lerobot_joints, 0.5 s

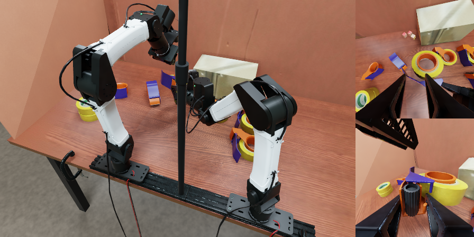R joints 51 103 50 45 -3 13, 325 150 209, 60 79 -14, 76 -61 -22, 41. L joints -10 84 90 -59 -6 2, 371 203 302, 61 -1 -79, -14 -98 -10, 36. Camera -396 -123 733, 70 26 -67, 35 -94 0
{"right_j1.pos": 51.4, "right_j2.pos": 103.1, "right_j3.pos": 50.1, "right_j4.pos": 45.1, "right_j5.pos": -3.3, "right_j6.pos": 12.9, "right_grip.pos": 40, "left_j1.pos": -9.6, "left_j2.pos": 83.5, "left_j3.pos": 89.7, "left_j4.pos": -58.8, "left_j5.pos": -5.7, "left_j6.pos": 2.5, "left_grip.pos": 36}

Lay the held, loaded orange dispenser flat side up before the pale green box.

{"right_j1.pos": 44.5, "right_j2.pos": 93.3, "right_j3.pos": 86.8, "right_j4.pos": -9.1, "right_j5.pos": -6.5, "right_j6.pos": 52.0, "right_grip.pos": 0, "left_j1.pos": -15.7, "left_j2.pos": 42.8, "left_j3.pos": 37.9, "left_j4.pos": -6.3, "left_j5.pos": -3.6, "left_j6.pos": 1.4, "left_grip.pos": 53}
